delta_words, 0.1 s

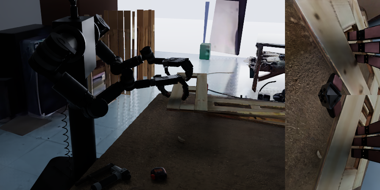R 205 678 1854, 52 38 76, 77 16 -61, 54, tips -43 85 161, -14 161 186, -26 177 156, -26 188 122. L 272 679 2215, -6 39 -92, -99 -16 0, 57, tips -33 -92 162, -8 -172 181, -28 -181 147, -31 -191 114. Base. Camera 919, 0 34 94, 100 0 0

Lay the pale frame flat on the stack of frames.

R right 0 close 2t500500500i500501501m501500500r500500500 L right 0 close 1t500500500i501500500m501500500 B506508498
